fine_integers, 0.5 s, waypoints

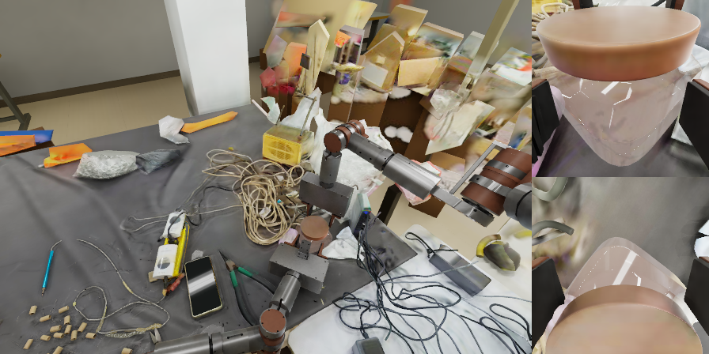R 683 -177 67, 0 -1 -100, -56 -83 0, 67. L 602 -131 38, 86 -42 -27, -44 -90 0, 67. Base. Camera 152 0 691, 76 -1 -65, -2 -100 -1
68273,-17744,6707,30000,-9156,54,6739,60170,-13122,3807,22494,-5244,17014,6704,0,0,0

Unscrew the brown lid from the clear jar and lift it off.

68769,-16688,6718,30910,-5235,155,6101,60179,-13111,3809,22499,-5228,17017,6638,0,0,5
